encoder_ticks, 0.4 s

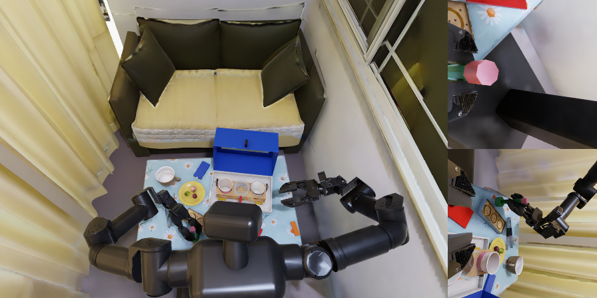R joints 70 -104 -25 -91 -68 -46 62, 330 -248 252, -4 95 -32, 100 4 1, 36. L joints -37 59 -68 -94 17 -24 -81, 215 154 103, -57 -56 -60, -71 71 2, 20. Camera -143 45 1392, 54 -3 -84, -5 -100 1
2843,866,1767,1014,1274,1530,2751,36,1626,2716,1272,982,2238,1771,1131,20

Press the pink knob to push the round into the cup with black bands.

2843,866,1767,1014,1274,1530,2751,36,1642,2811,1302,807,2301,1956,1304,3
